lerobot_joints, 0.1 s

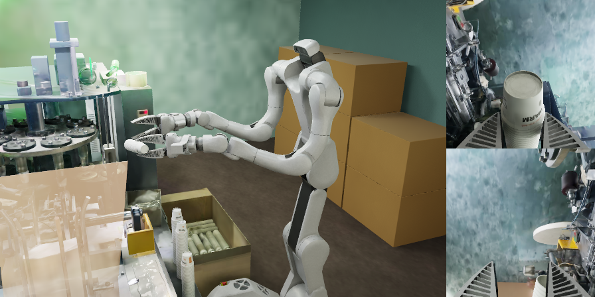R joints -67 1 9 -109 97 -27 -23, 587 -156 566, 95 31 -1, 1 -5 -100, 63. L joints 63 3 24 -103 -87 -2 23, 586 -28 530, 94 -34 -7, 1 -16 99, 50. Base. Camera 756 1666 1132, -28 -90 -34, -95 30 0
{"right_j1.pos": -67.2, "right_j2.pos": 0.8, "right_j3.pos": 9.4, "right_j4.pos": -109.2, "right_j5.pos": 96.9, "right_j6.pos": -27.2, "right_j7.pos": -23.4, "right_grip.pos": 52, "left_j1.pos": 62.8, "left_j2.pos": 3.3, "left_j3.pos": 24.0, "left_j4.pos": -103.1, "left_j5.pos": -87.0, "left_j6.pos": -2.1, "left_j7.pos": 22.5, "left_grip.pos": 41, "forward.pos": 0.0, "left.pos": 0.0, "turn_left.pos": 0.0}

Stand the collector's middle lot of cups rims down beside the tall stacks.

{"right_j1.pos": -67.8, "right_j2.pos": 0.2, "right_j3.pos": 10.1, "right_j4.pos": -110.2, "right_j5.pos": 96.5, "right_j6.pos": -27.2, "right_j7.pos": -23.4, "right_grip.pos": 54, "left_j1.pos": 63.1, "left_j2.pos": 4.7, "left_j3.pos": 24.5, "left_j4.pos": -103.9, "left_j5.pos": -86.0, "left_j6.pos": -1.2, "left_j7.pos": 23.7, "left_grip.pos": 39, "forward.pos": -0.1, "left.pos": -0.1, "turn_left.pos": 0.0}
